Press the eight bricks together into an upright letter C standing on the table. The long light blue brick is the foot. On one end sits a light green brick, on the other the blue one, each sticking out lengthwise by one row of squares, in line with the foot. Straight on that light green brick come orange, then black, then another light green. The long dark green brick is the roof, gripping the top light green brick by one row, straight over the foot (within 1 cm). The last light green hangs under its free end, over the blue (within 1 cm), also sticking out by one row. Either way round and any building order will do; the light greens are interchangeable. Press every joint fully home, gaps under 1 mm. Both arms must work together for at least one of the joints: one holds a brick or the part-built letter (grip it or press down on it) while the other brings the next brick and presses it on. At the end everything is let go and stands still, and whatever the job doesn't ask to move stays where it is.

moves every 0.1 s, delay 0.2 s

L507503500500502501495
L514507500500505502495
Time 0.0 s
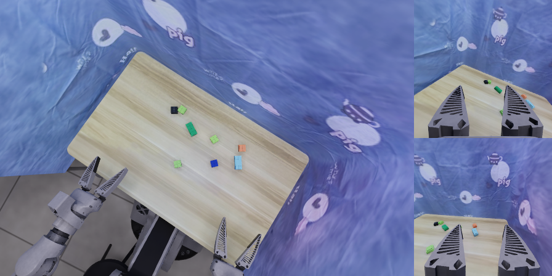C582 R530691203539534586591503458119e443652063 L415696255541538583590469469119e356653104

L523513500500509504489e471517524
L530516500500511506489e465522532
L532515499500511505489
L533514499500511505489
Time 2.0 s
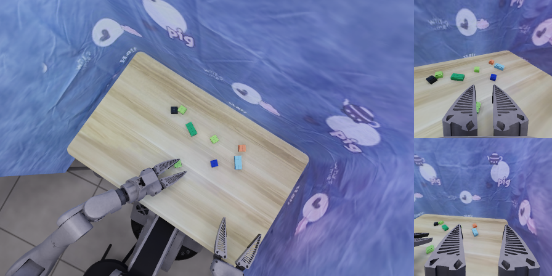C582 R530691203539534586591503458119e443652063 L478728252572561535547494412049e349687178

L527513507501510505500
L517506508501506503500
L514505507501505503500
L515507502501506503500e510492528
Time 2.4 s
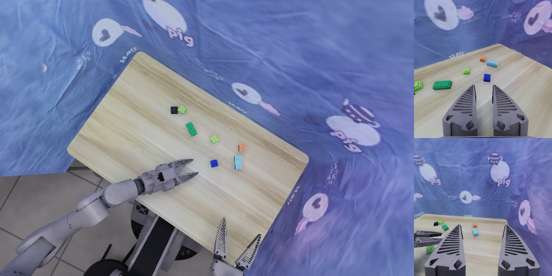C582 R530691203539534586591503458119e443652063 L488734252572565525535497406049e356686195

L513506505501505503500e509491527
L512504505501504502500
L510503504501503502500
L509502502
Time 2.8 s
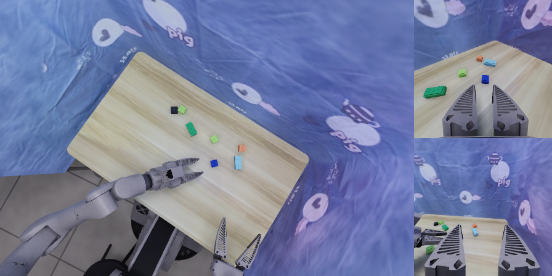C582 R530691203539534586591503458119e443652063 L493737253571568520529499404049e359684203

L507501501500502501500
L506502500
L505502501500502501500
L505503501500503501500e503494512
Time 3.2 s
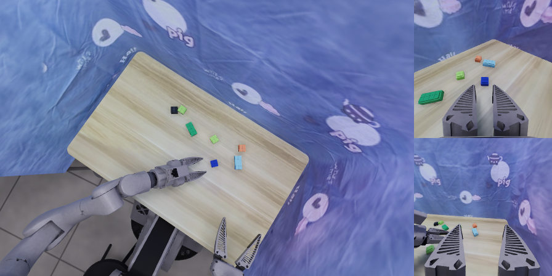C582 R530691203539534586591503458119e443652063 L497738253570569519526500403049e362682207

L505502502
L503500502
L502499501
hold
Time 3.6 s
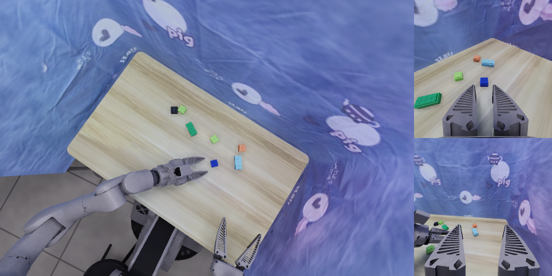C582 R530691203539534586591503458119e443652063 L498739253570570517523500403049e363681210

hold
hold
L502500499
hold
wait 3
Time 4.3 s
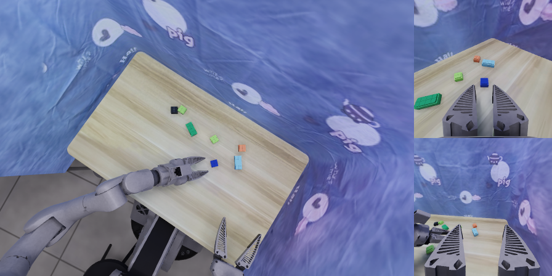C582 R530691203539534586591503458119e443652063 L498739253570569517523500403049e364681210

L508505501
L515511502
L516513505
L514512508
L512511508
L506505506
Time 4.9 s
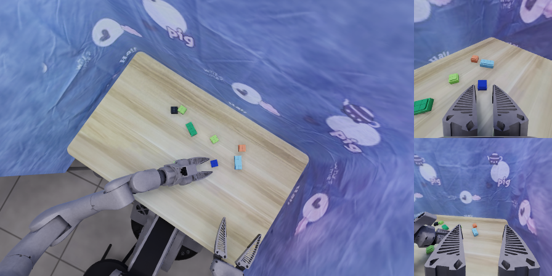C582 R530691203539534586591503458119e443652063 L504744253570570516523499403049e368682211

L504504505
L505506505
L505506505
L504504505
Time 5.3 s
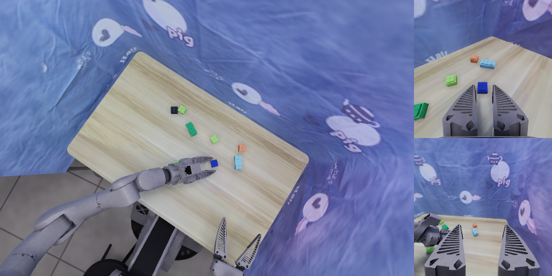C582 R530691203539534586591503458119e443652063 L507747253570569516523499403049e371682212

L503504505
L503504505
L503503504
L501502504501500501495
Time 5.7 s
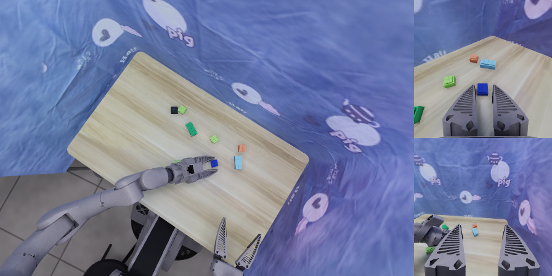C582 R530691203539534586591503458119e443652063 L509749254570569516523499403049e373682212

L499501504501500501495e500497504
L499500503501500500489
L498500502500500500489
L499501501500500500489
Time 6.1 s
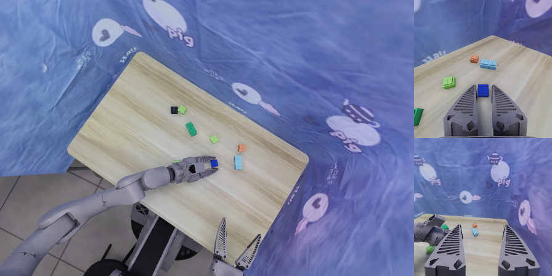C582 R530691203539534586591503458119e443652063 L510749255570569516523500403039e373682213

L499501500500500501489
L499501500500500500489
L499501500500500500489
L499500500500500500495
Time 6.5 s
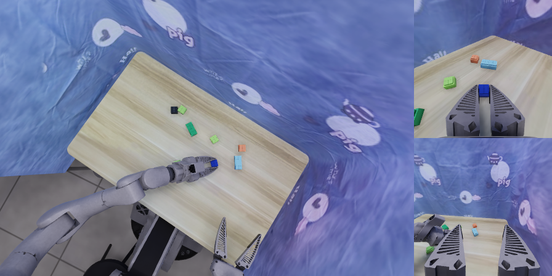C582 R530691203539534586591503458119e443652063 L510749255570569516523500403030e373682213

L499501500500500500495
L499502500500500500495
L499503499500500500505
L499503499
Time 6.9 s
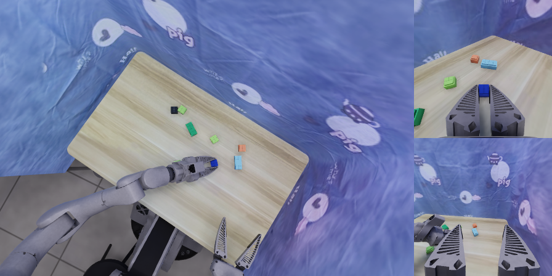C582 R530691203539534586591503458119e443652063 L510749255570569516523500403030e373682213

L498503500
L498503500
L498503500
L498503500
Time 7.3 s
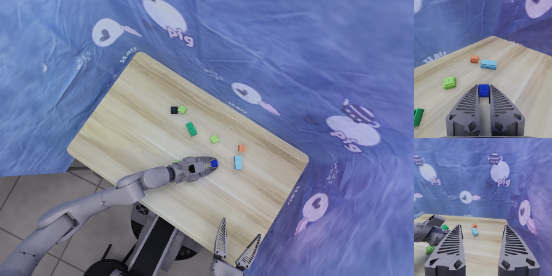C582 R530691203539534586591503458119e443652063 L510749255571569516523500403030e373682213

L498503500
L498503500
L498503500
L498503500
L498503500
L498503500
L498503500
L498503500
L498498500
L498494500
L500484500
L504474500
L519475498500503499500
L531480497500506499500
